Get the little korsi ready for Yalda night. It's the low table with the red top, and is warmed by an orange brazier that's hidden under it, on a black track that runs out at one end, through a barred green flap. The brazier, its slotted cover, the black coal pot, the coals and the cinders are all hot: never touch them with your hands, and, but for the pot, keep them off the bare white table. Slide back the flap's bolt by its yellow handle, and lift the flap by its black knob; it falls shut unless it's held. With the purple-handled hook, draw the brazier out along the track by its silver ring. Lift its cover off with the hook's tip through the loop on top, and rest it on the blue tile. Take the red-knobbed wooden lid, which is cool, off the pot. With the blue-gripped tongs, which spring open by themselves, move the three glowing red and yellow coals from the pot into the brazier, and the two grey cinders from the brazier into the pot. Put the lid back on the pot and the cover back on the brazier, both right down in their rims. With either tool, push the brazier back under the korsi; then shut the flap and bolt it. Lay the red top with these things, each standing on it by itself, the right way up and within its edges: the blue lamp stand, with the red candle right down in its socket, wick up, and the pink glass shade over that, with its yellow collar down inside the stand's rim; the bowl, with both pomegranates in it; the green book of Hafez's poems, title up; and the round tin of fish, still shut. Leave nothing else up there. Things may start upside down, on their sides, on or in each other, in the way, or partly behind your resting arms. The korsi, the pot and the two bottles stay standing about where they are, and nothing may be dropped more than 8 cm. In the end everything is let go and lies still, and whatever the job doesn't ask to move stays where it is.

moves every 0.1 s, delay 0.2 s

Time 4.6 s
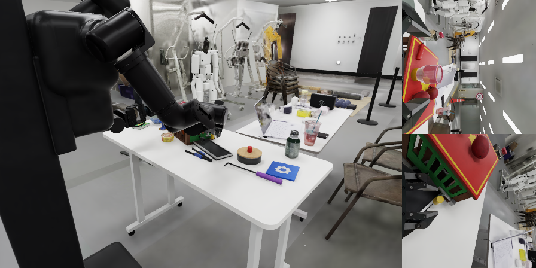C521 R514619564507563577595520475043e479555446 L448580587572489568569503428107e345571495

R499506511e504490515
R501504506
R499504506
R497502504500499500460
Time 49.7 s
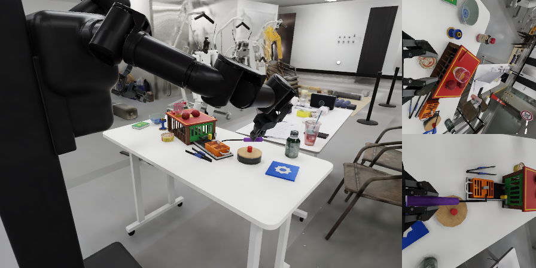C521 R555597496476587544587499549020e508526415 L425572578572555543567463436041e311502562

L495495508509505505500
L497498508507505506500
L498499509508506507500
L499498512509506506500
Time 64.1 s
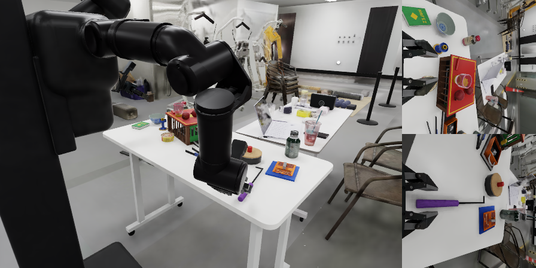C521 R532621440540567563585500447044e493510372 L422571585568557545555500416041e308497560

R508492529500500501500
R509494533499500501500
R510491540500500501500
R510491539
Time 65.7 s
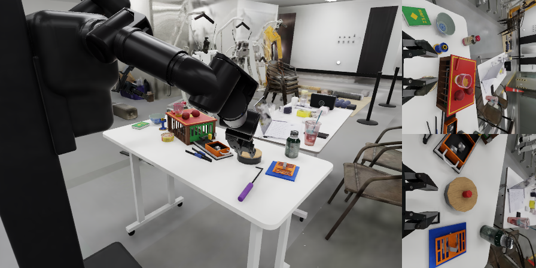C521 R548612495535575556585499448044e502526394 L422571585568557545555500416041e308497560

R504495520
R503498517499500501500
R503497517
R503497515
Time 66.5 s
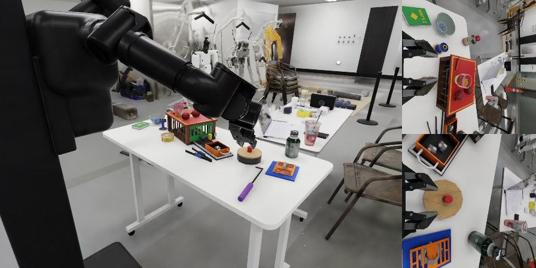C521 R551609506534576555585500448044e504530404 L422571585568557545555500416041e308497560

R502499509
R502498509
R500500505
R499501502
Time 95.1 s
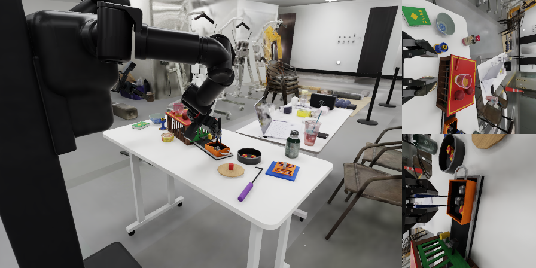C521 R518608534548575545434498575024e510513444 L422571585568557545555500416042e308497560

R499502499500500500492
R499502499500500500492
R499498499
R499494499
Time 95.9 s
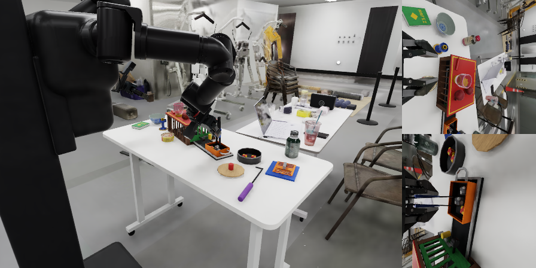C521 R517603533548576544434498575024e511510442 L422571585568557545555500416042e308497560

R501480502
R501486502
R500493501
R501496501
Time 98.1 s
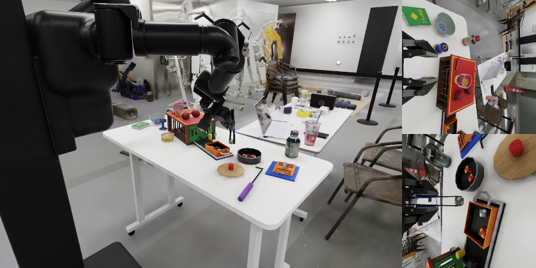C521 R537596528551575541433505574024e513503437 L422571585568557545555500416042e308497560

R533503490497501497490
R531508491498501498490e500507498
R528513492498500498490e499511500
R519521493
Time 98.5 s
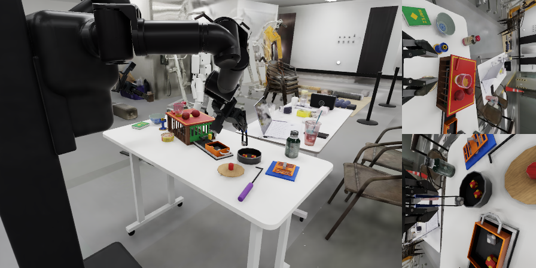C521 R552598523555575538434510574024e513504436 L422571585568557545555500416042e308497560

R509524496
R500523499
R499521499
R498516500
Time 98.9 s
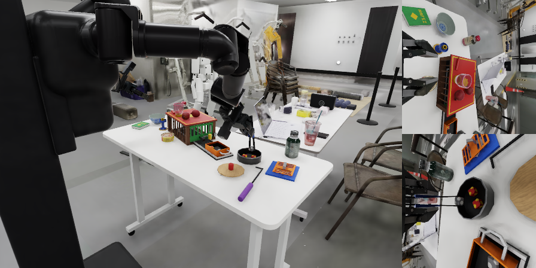C521 R556605522555575537435511575024e512508437 L422571585568557545555500416042e308497560

R498512500
R498508500
R498506501
R498504501
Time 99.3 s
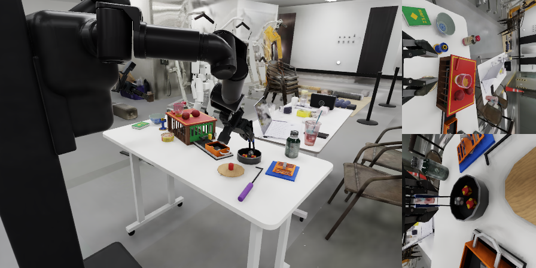C521 R556609522555575537435512575024e512510439 L422571585568557545555500416042e308497560

R498502500
R498502500500499500514
R498502500
hold
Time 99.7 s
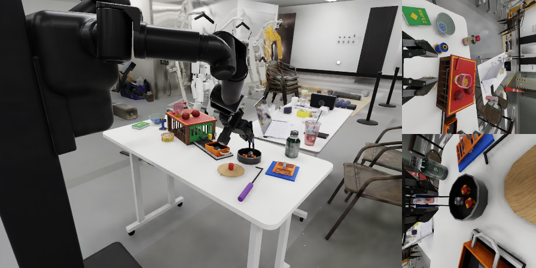C521 R556609522555575537434512574031e512510439 L422571585568557545555500416042e308497560

R499501500500500500492
R499501500500500500490
R499501500500500500492
hold
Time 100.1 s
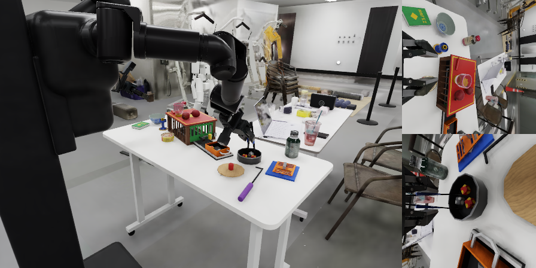C521 R556609522555574537434511574030e512510439 L422571585568557545555500416042e308497560

hold
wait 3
R500497500
R500493500
R500485500
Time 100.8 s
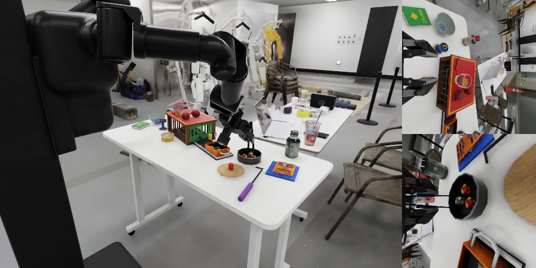C521 R555609522555574537434512574029e512510438 L422571585568557545555500416042e308497560

R503477500
R504473501
R504472502
R504477502
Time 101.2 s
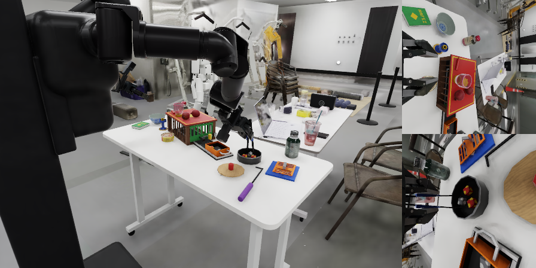C521 R555602521555575537434512574029e513506436 L422571585568557545555500416042e308497560

R504483502
R503490501
R503494501
R503496501
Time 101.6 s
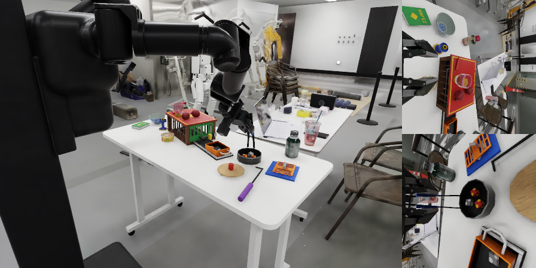C521 R555598522555575537434512574029e513504435 L422571585568557545555500416042e308497560

R503496501
R503496501
R503496501
R502498501
R502499500
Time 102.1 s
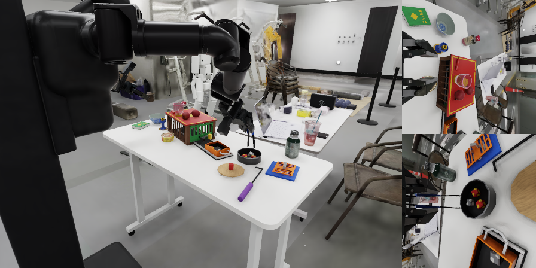C521 R555597522555575537434512574029e513503435 L422571585568557545555500416042e308497560

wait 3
R501500498500498501500
R501501496500495501500
R504502490501491501500
R504504485501487503500
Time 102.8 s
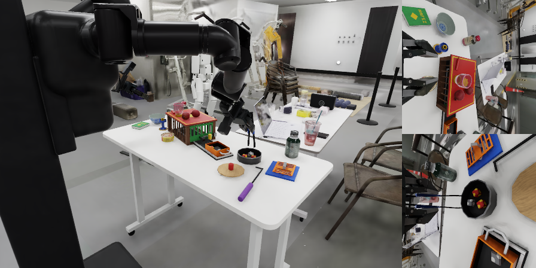C521 R556597522553575539432511572029e514502433 L422571585568557545555500416042e308497560

R506504480501485503500
R507503480502484503500
R506506480502485503500
R507507480501486503500
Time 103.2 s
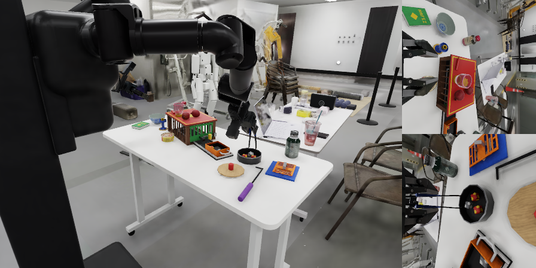C521 R557598516540575552417505555029e514501426 L422571585568557545555500416042e308497560

R506512485501490502500
R506516489500494501500
R500521493500496501500
R498522497
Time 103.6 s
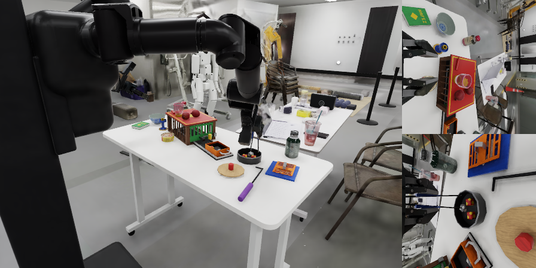C521 R560602510529575559409502542029e514502422 L422571585568557545555500416042e308497560

R497520499
R497516499
R497511499
R497508500
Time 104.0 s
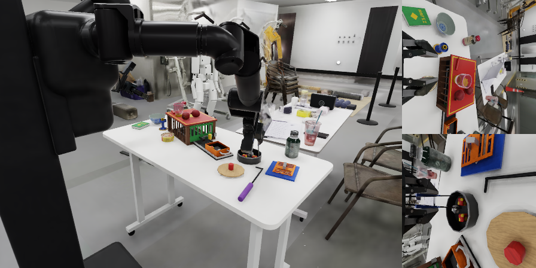C521 R560608510529575560409502541029e514505424 L422571585568557545555500416042e308497560

R497505500499500501487
R498503500499500500487
R498502500500499500490
R498502500500499500492
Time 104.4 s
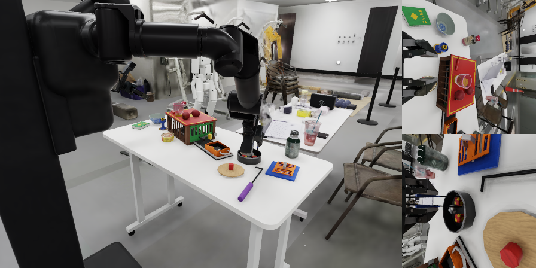C521 R560610510528575559409502541024e514506424 L422571585568557545555500416042e308497560

R498502500500500500492
R499502499499500500492
R498498500
R498494500
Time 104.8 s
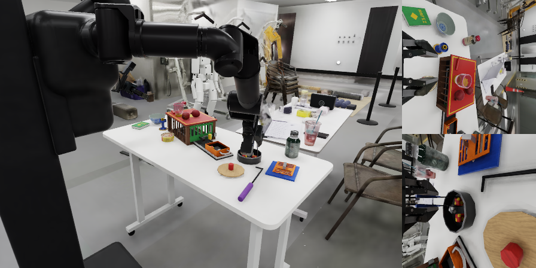C521 R560610510529575560409502541024e514506424 L422571585568557545555500416042e308497560

R500486500
R503478500e501491487
R503474501e501490486
R502473502
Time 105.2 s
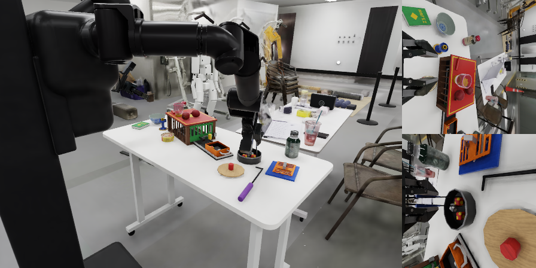C521 R558606509527577558408502540024e514504423 L422571585568557545555500416042e308497560

R502479502
R503484502
R502492501
R502495501
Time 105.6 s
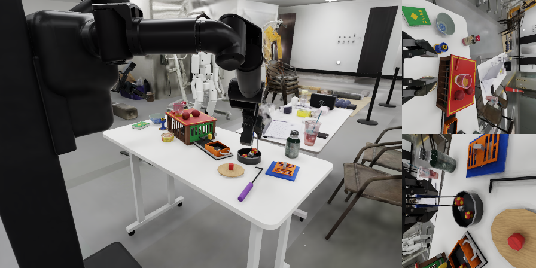C521 R559599509528576559409502540024e514501419 L422571585568557545555500416042e308497560

R501497501
R502497501
R502498501
R502498501
R501498501
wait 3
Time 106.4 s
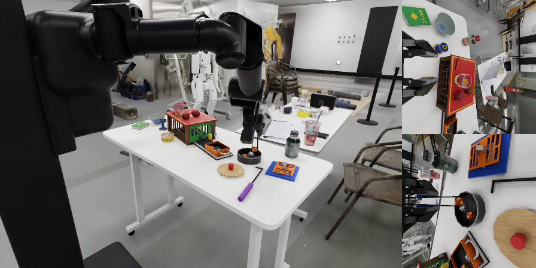C521 R559598510528576559409502541024e514500419 L422571585568557545555500416042e308497560

hold
R496497503501501501490
R491494506501503501490
R482488512501505501490
R474485517501507502490
R480488514501504502490
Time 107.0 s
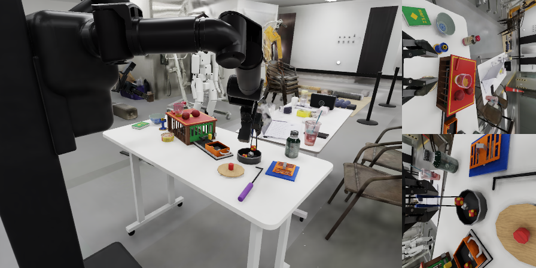C521 R556596512530576558411501546024e514499419 L422571585568557545555500416042e308497560

R479491514501504501490
R475492517501508501490
R468492521502507503490
R467497521502506503490
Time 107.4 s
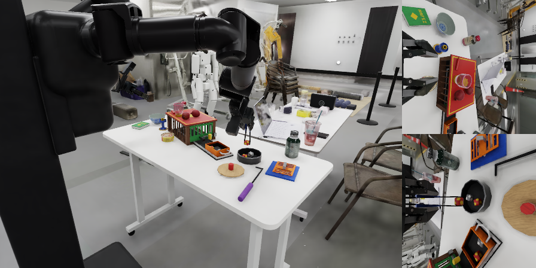C521 R546590519536575556417498556024e515499420 L422571585568557545555500416042e308497560

R467501520501507502490
R466503520501507503490
R466507520501507503490e498518516
R467511520501508503490e496522518
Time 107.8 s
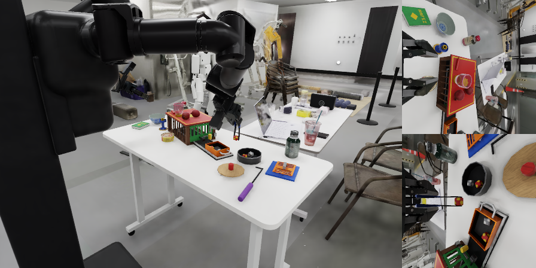C521 R535590527540575553425494565024e514502426 L422571585568557545555500416042e308497560

R467513518502507503490
R470518517501506502490
R472524515501506503490
R479527511500503502490
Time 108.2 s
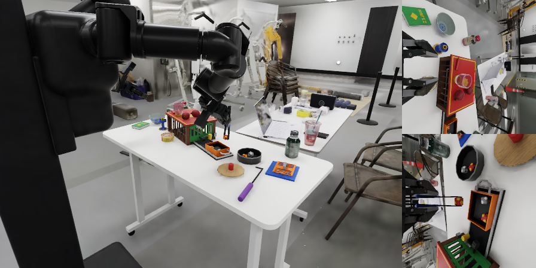C521 R526593533544575550432491573024e513508432 L422571585568557545555500416042e308497560

R487528505499501501490
R495523501
R497521499
R498515500
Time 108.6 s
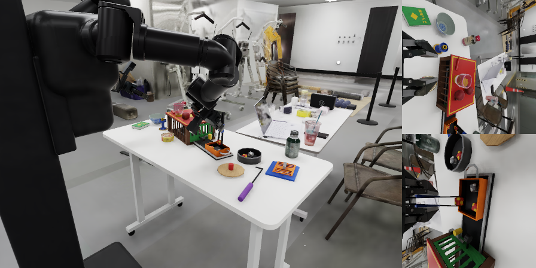C521 R521603536544575549435490575024e511515438 L422571585568557545555500416042e308497560

R498512500
R498508500
R498506500
R497504500
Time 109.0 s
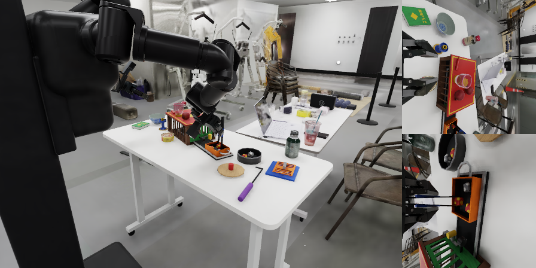C521 R521607536544576548435490575024e510517439 L422571585568557545555500416042e308497560

R498503500
R498502500500500500514
R498502500
R498502500
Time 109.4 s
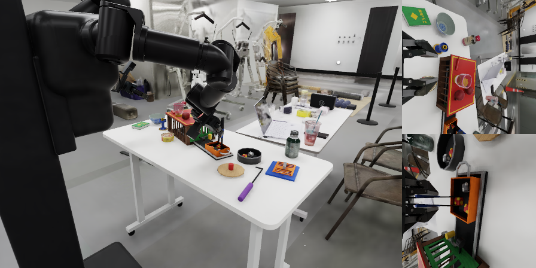C521 R521607536544575548435490575031e510517439 L422571585568557545555500416042e308497560

R499502500500500500492
R499501500500500500490
R499501500500500500493
hold
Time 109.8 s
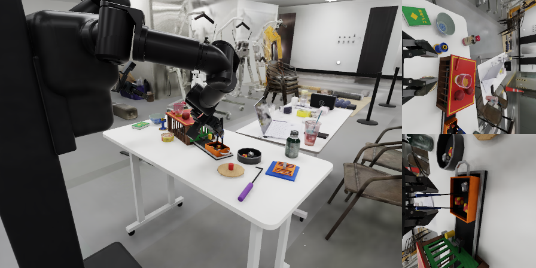C521 R520607536544575549435490575030e510517439 L422571585568557545555500416042e308497560

hold
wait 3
R500497499
R500493499
R501485500
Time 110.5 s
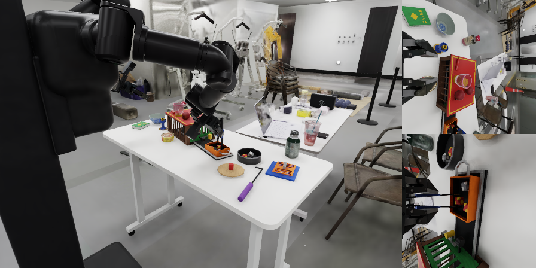C521 R520607536544575549435490575030e510517439 L422571585568557545555500416042e308497560

R503477501
R503473502
R503472502
R504478502
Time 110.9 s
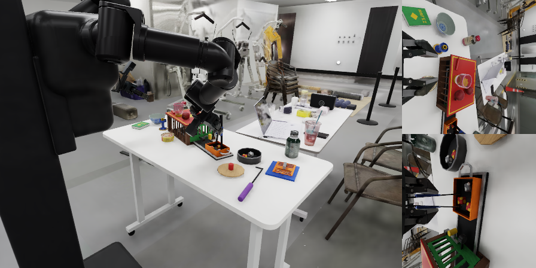C521 R519600536544576548435490575030e511514438 L422571585568557545555500416042e308497560

R504484503e502497493
R503491501e501501495
R502495501
R501498500
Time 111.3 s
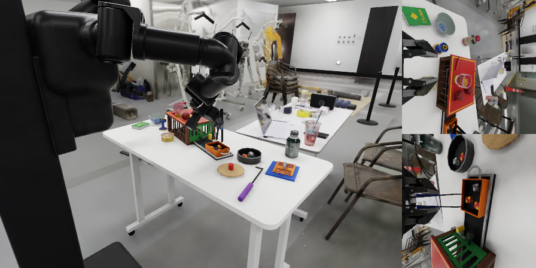C521 R520596536544576548435490575030e512512436 L422571585568557545555500416042e308497560

R502498500
R502498500
R502497501
R501498501
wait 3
R501499499500497500500
R501499499500494500500
R502500497500488499500
R501501496500484499500
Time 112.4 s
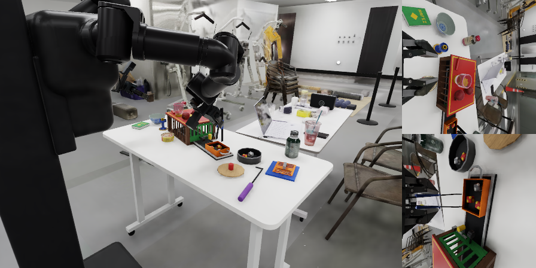C521 R520595536541575552430490570030e512511434 L422571585568557545555500416042e308497560

R503502493500483499500
R504501494500481499500
R505502493499481498500
R506501494499482498500
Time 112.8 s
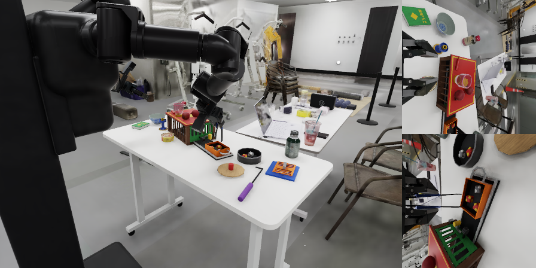C521 R519596535528575560415490551030e513508431 L422571585568557545555500416042e308497560

R504501494500481499500
R504501493500481499500
R504502492499481498500
R504501493499481498500
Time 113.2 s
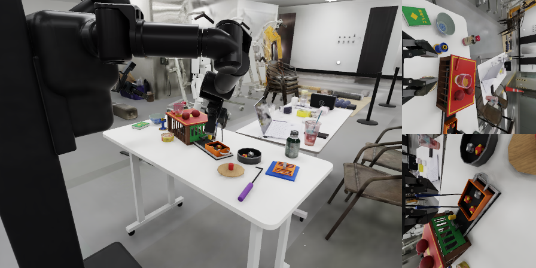C521 R520596532509574566403492522030e514504428 L422571585568557545555500416042e308497560

R504501494500482499500e500499497
R505502493500482499500e500501497
R504503493500482499500
R503503493499481499500
